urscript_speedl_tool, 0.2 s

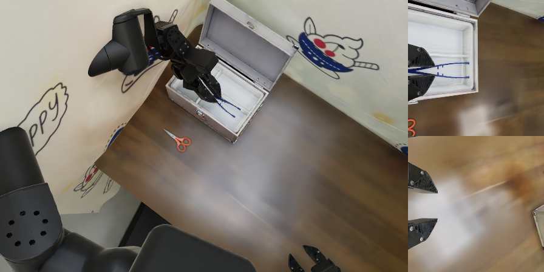R 258 972 -117, -25 85 47, 86 -2 50, 39. L 29 938 305, 51 77 -37, -59 0 -81, 14. Camera 1085, 0 98 20, 100 0 0

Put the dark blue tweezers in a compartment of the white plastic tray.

speedl(in_tool([0.000, 0.000, 0.000, 0.00, 0.00, 0.00]), a=5) # right
rq_move(161) # right
speedl(in_tool([-0.067, 0.004, 0.083, 0.00, 0.00, 0.00]), a=5) # left
rq_move(255) # left
